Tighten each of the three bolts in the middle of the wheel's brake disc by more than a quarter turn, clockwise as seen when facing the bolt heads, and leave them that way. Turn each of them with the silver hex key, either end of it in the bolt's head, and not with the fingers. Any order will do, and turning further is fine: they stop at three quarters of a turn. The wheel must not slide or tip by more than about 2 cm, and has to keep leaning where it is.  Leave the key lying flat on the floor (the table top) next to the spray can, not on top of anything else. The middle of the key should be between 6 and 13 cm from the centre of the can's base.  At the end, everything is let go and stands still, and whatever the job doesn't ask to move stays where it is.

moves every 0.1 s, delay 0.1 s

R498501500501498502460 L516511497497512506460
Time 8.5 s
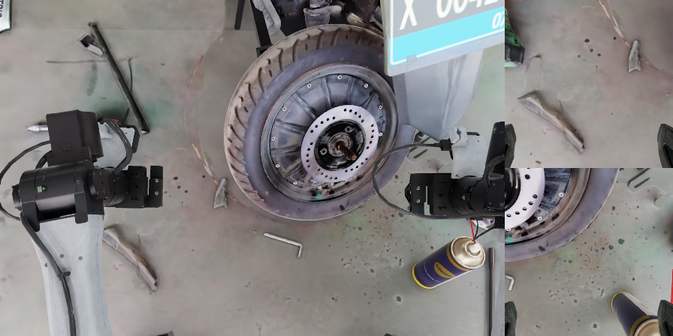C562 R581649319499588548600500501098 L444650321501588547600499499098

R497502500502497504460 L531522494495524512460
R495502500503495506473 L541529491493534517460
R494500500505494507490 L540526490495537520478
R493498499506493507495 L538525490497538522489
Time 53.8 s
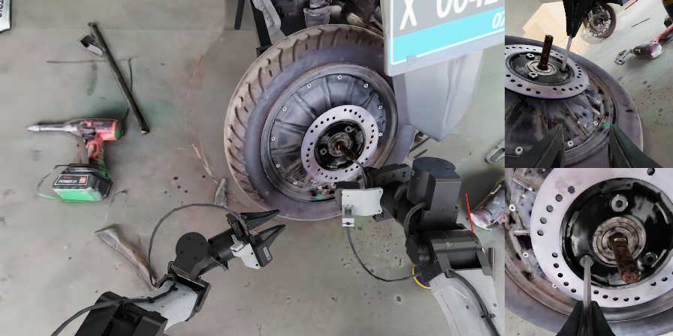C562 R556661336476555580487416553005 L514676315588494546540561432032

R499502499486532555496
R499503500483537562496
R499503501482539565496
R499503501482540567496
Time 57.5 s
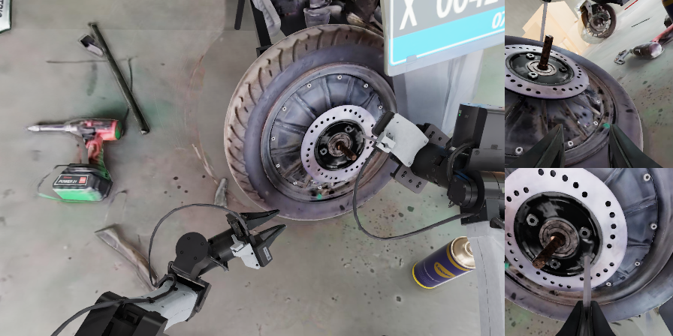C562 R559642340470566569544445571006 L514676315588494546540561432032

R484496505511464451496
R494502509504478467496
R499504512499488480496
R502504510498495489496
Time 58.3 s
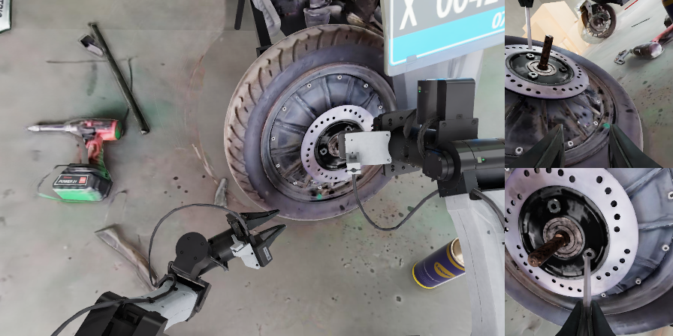C562 R553640343478573564484432572006 L514676315588494546540561432032

R499502499
R499502499
R499502499
R499503499
R499503499
R499503499
R499503499
R499503499
R499503499
R499503499
R499502499
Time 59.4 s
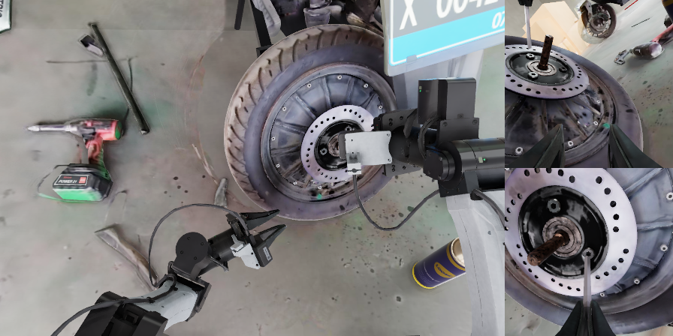C562 R553640343478573564483432572006 L514676315588494546540561432032

hold
hold
hold
hold
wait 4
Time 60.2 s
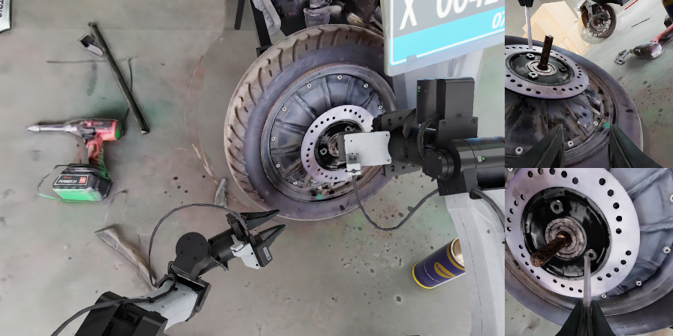C562 R553641343478574563483433572006 L514676315588494546540561432032

R500501502
R500501504498500499496
R501502505
R501502506497500499496
R501501505
R501500506498500500496
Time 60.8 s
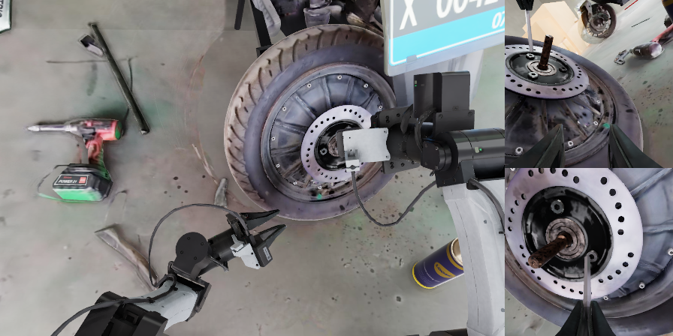C562 R553641345478576561482436574006 L514676315588494546540561432032

R501500504
R501500502
hold
hold
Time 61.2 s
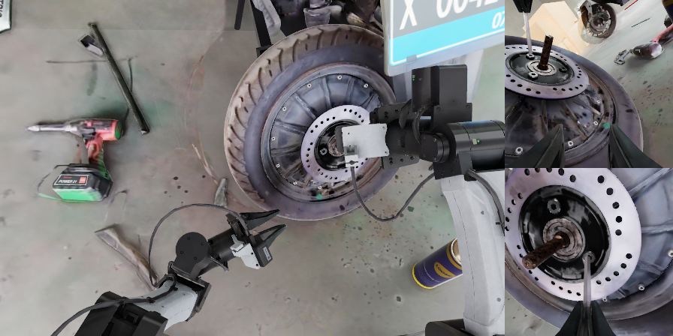C562 R553641346478577560482437575006 L514676315588494546540561432032

hold
R502501501
R502503502499501500496
R501504502
R501505503498501500496
R502506503
R502506504
R500500500500500500496
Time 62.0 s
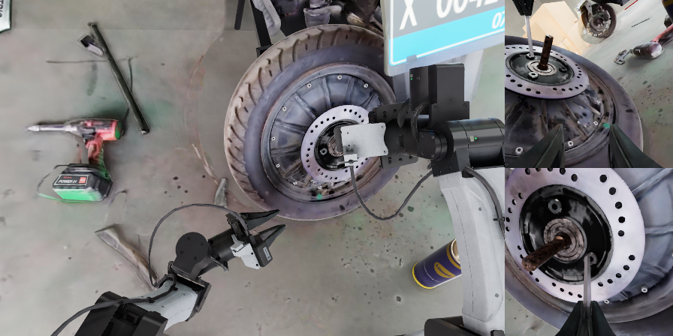C562 R553642346479578559481438576006 L514676315588494546540561432032

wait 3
R500499501
R500499503
R499499507
R499499510
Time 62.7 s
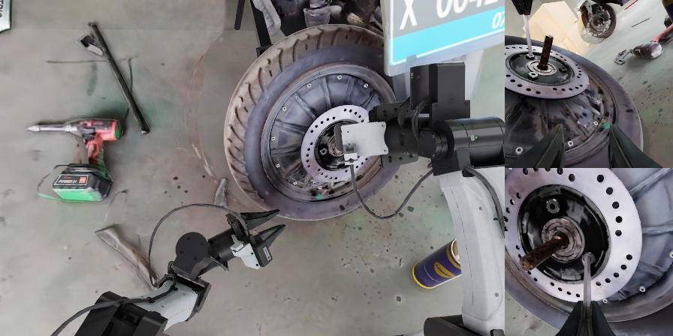C562 R553642347479578559481437576006 L514676315588494546540561432032

R499498510
R498496512
R499494512
R499493513
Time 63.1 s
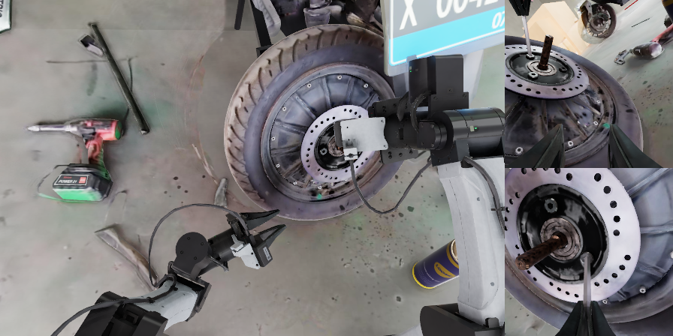C562 R553641348479580556481440578006 L514676315588494546540561432032

R499492513503500501496
R499491513504500501496
R499490513505500501496
R499490513506500501496
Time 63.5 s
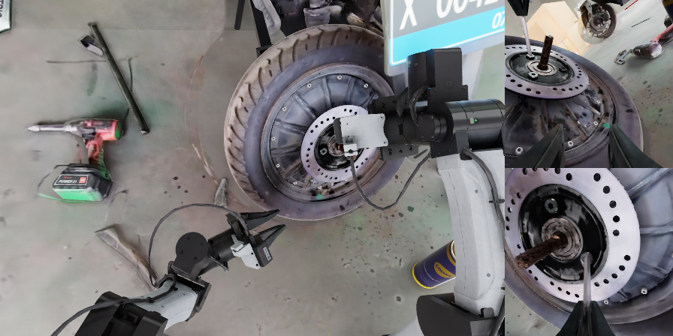C562 R553641348479581554481442579005 L514676315588494546540561432032

R499496509511500502496
R500501504515501503496
R500506500518501505496
R500507499517501505496
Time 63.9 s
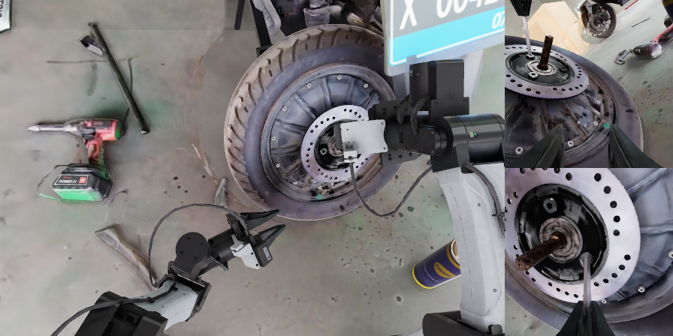C562 R553642347478577561482436574005 L514676315588494546540561432032

R500506501512501504496
R499506501510501505496
R499507501509501505496
R499508500509501506496
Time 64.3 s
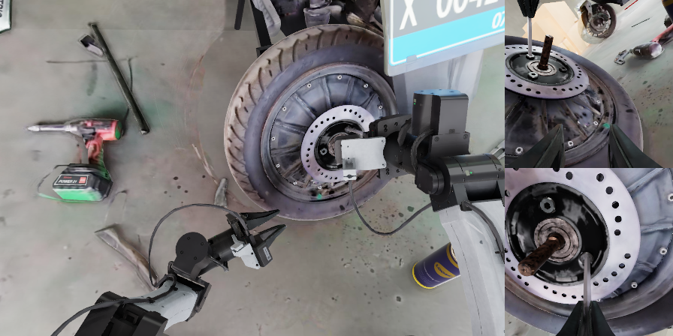C562 R553644345477567571483426565005 L514676315588494546540561432032

R498506501507501505496
R498507500507501506496
R499508500508501506496
R499509499509500506496
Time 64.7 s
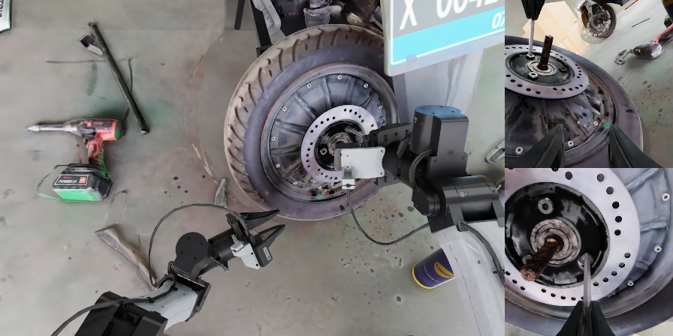C562 R553646345476560577485420558005 L514676315588494546540561432032

R500505497506500505496
R499503498497512522496
R499502499490523540496
R499502499486533554496
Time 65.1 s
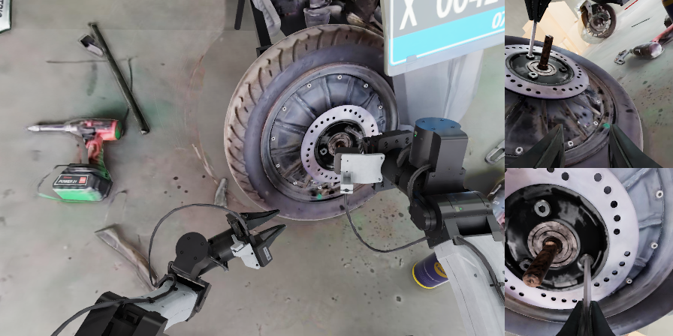C562 R553647344476555580495417555005 L514676315588494546540561432032

R499502500484538562496
R499502500482540565496
R499502500482541567496
R499501500482541567496
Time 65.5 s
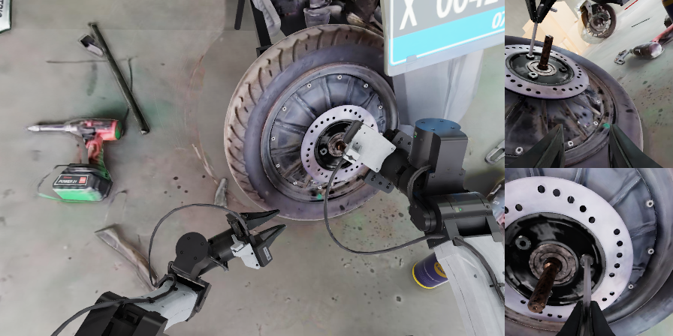C562 R553647344476555580556440558005 L514676315588494546540561432032

R499502500481542568496
R499501500481542568496
R499501501481542568496
R499502502481542568496
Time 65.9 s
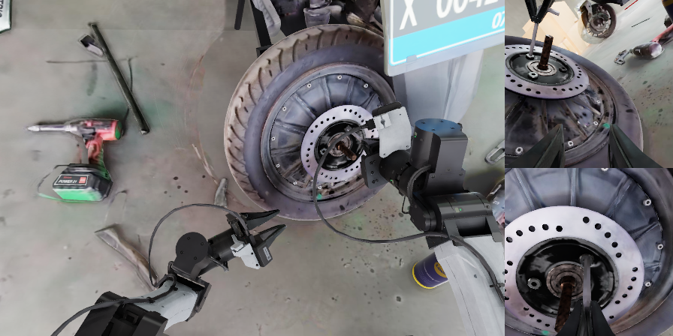C562 R553647344475555580595498531005 L514676315588494546540561432032

R499502502481542568496
R500502502487531550496
R499503504492519532496
R500503504497510517496
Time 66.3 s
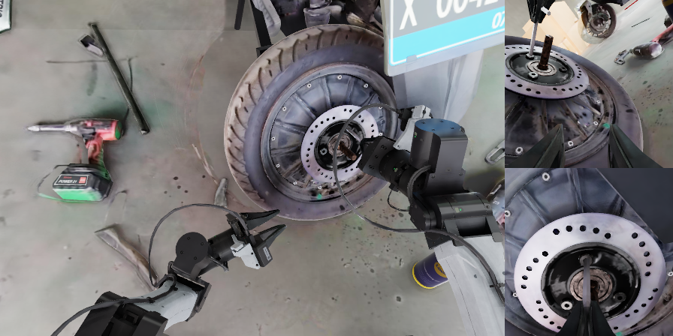C562 R553647344475555580586551492006 L514676315588494546540561432032

R499504504499505510496
R500500500500500500496
R500500500500500500496
hold
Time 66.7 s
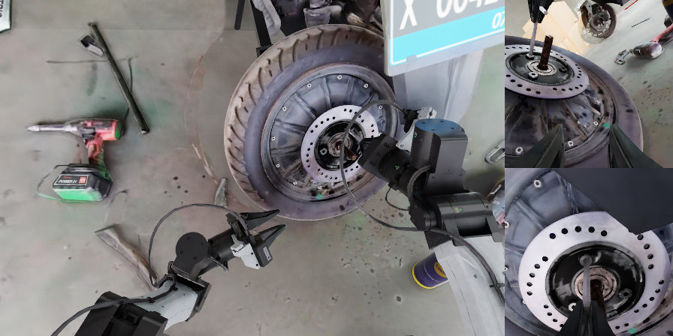C562 R553647344475555580581557486006 L514676315588494546540561432032

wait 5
R504497497502497497496
R507494492504495494496
R509490486505493492496
R511485479505493491496
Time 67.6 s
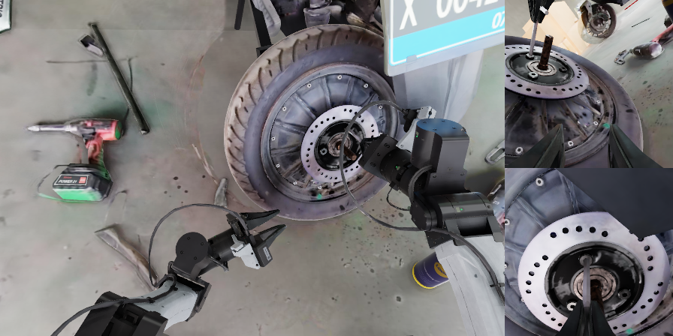C562 R553647344474555580583555489006 L514676315588494546540561432032

R504480479508484480496
R497477483511475468496
R487478493515464456496
R480484496516457447496
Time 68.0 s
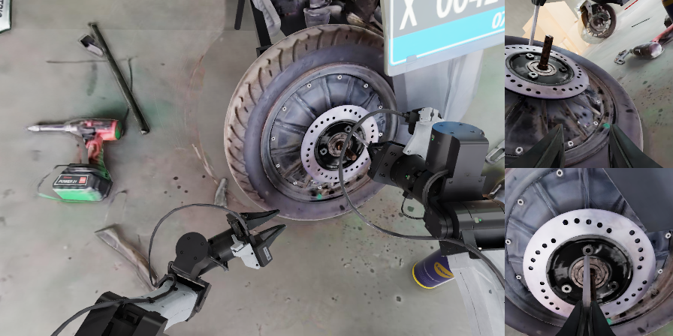C562 R554642339473555579593537506006 L514676315588494546540561432032

R475494495516452442496
R475499493518450439496
R480504490519450438496
R484508489519451438496
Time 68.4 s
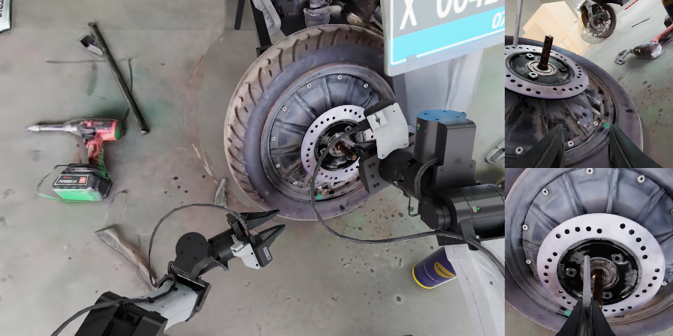C562 R546640337467561572584484552006 L514676315588494546540561432032

R492514489519451437496
R497517490519451437496
R502518493515457444496
R503521495510464451496
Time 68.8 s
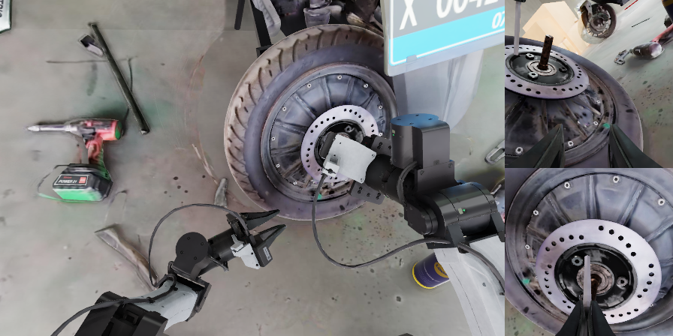C562 R541643334470566569526437573006 L514676315588494546540561432032

R503520501503476466496
R501518507497486479496
R500512506496493488496
R500502503500497494496
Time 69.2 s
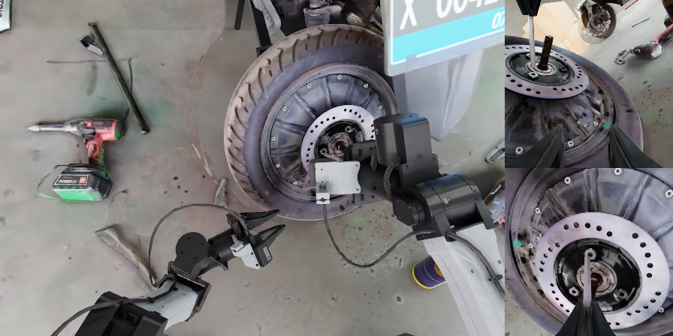C562 R541649334476574563486433573006 L514676315588494546540561432032

R501497499501499497496
R501496498
R500496498
R500499497
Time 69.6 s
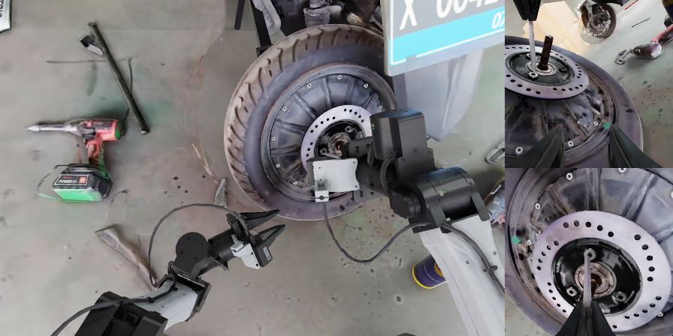C562 R542649335477574563483433573006 L514676315588494546540561432032

R500500497
R500500497
R500500497
R500500497
R500500497
R500500497
R500500498
hold
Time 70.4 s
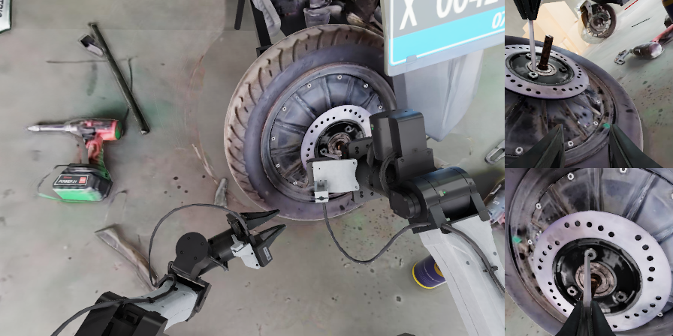C562 R541649335478575563482434573006 L514676315588494546540561432032

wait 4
R500499500
R500499502499500500496
R499500503
R498500505499500499496
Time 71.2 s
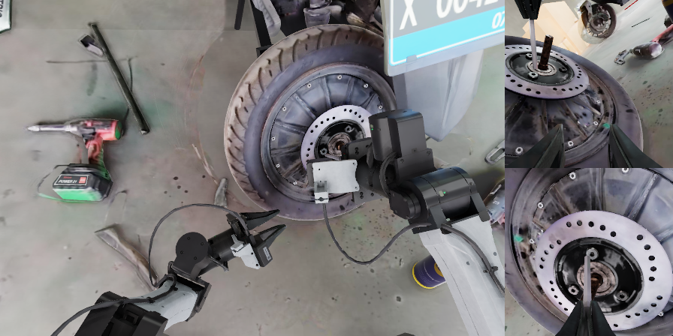C562 R542648335478575563482434573006 L514676315588494546540561432032

R498502506498500499496
R498503507497500499496
R499502506
R499502504
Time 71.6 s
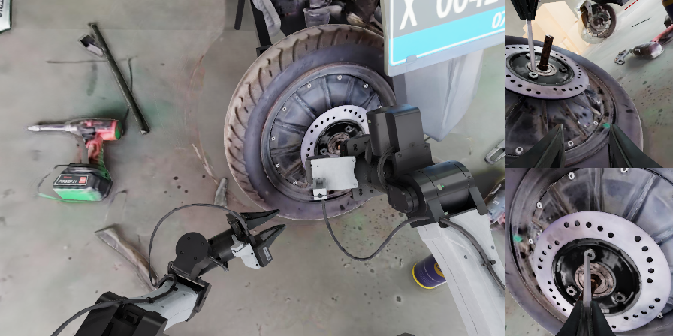C562 R541648336479576561481435574006 L514676315588494546540561432032

R500502503
R500501503
R500501503
R500501503
R500502503
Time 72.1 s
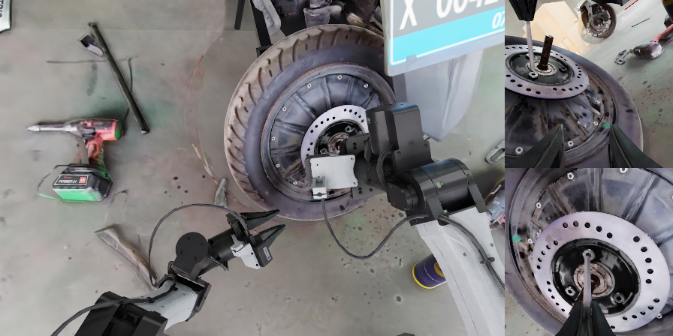C562 R541648336479576561481435574006 L514676315588494546540561432032

R500503503
R500502502
hold
hold
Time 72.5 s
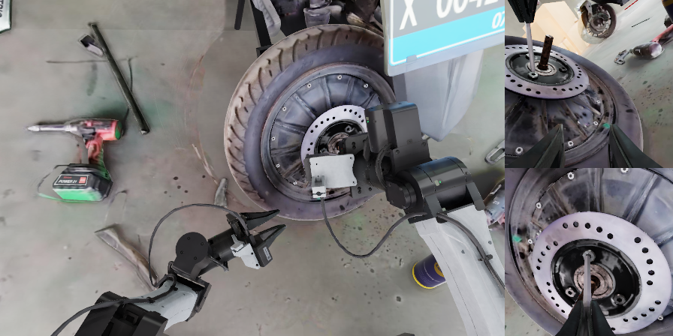C562 R541649336479577561481436574006 L514676315588494546540561432032

hold
R501502502
R501504502
R500505503498500500496
R500506503
R500507504
R500505502499500499496
R500505502
R500506503498500499496
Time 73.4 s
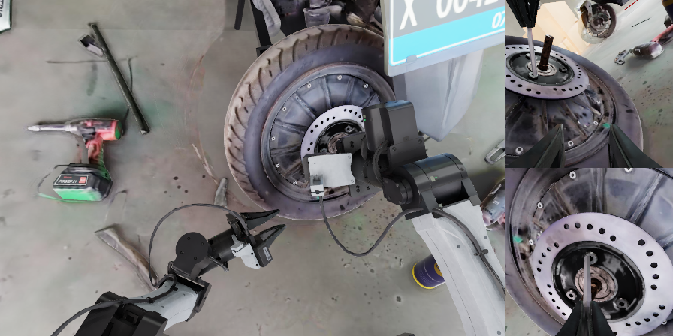C562 R541650337479578560480437575006 L514676315588494546540561432032

R500507503
R499509504
R500500500500500500496
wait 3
R500499501
R500499503
R499498506
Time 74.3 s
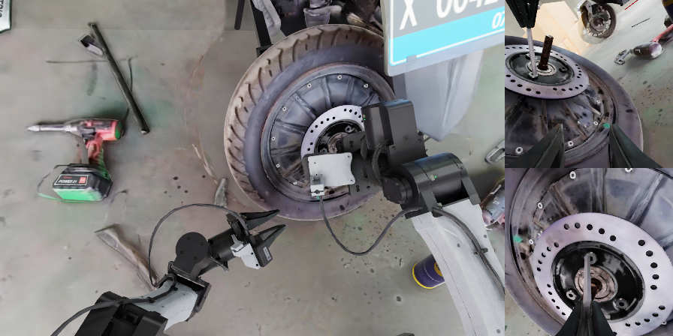C562 R541650337479578559480437575006 L514676315588494546540561432032

R499498509
R499497511
R498496512
R498495512
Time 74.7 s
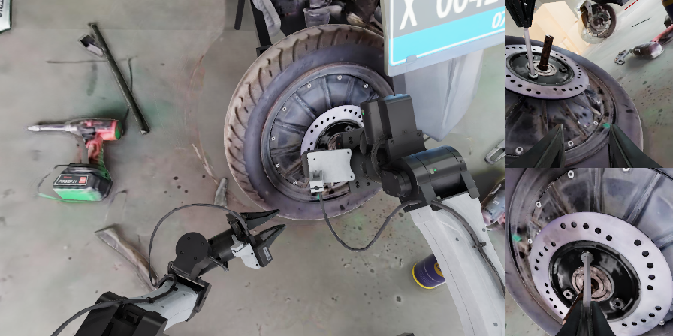C562 R540649338480579558480439576006 L514676315588494546540561432032

R499492513
R499491513503500501496
R499490514504500502496
R499490513504500502496
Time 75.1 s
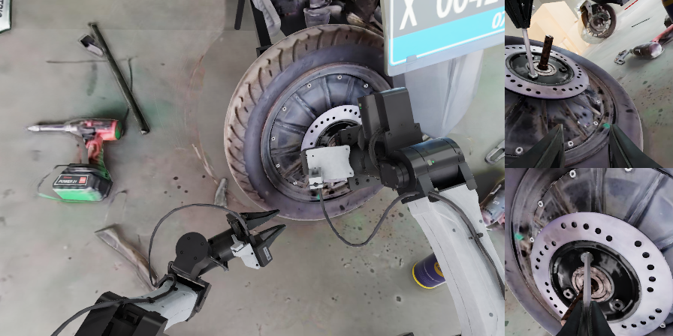C562 R540649339481581556478441578005 L514676315588494546540561432032

R499490513505501502496
R500495509510501504496
R500501504515501505496
R501506500518502506496
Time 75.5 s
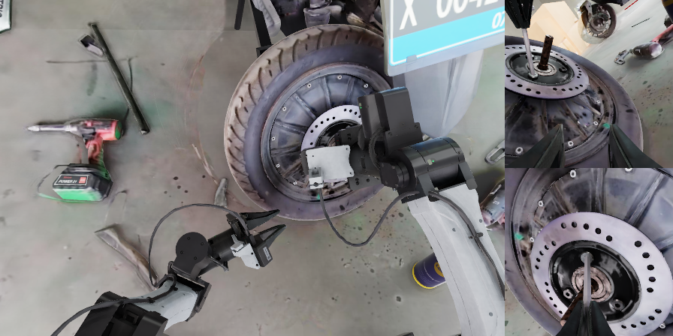C562 R540649339480579557478439576005 L514676315588494546540561432032

R501507499517502506496
R500505500512502505496
R500505501510502504496
R501506501510502504496
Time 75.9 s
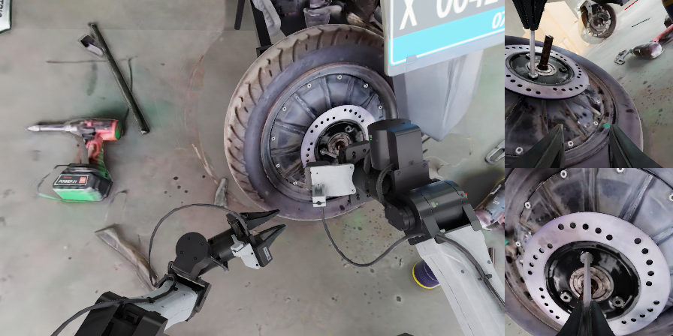C562 R541651337476568569482427566005 L514676315588494546540561432032

R501507499510502504496
R500505500507502503496
R500506500507503503496
R500507499509503504496
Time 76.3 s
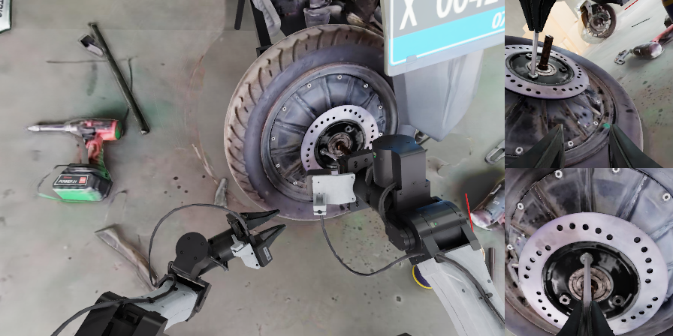C562 R541653336475561575484421559005 L514676315588494546540561432032

R501509498510503504496
R501507499501514521496
R501504500492526538496
R500503501486535552496
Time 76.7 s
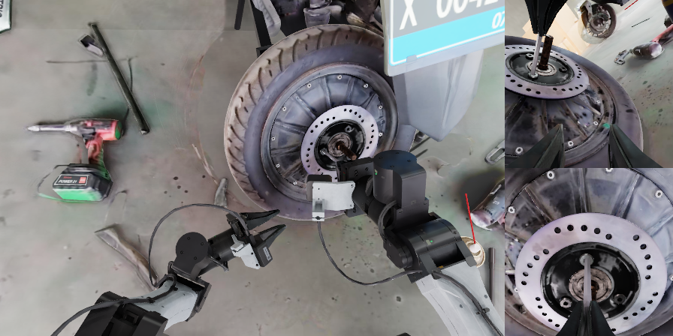C562 R541654335474554580495417555005 L514676315588494546540561432032

R500503501484539559496
R501502500482542563496
R501502501482543565496
R500502501482544566496
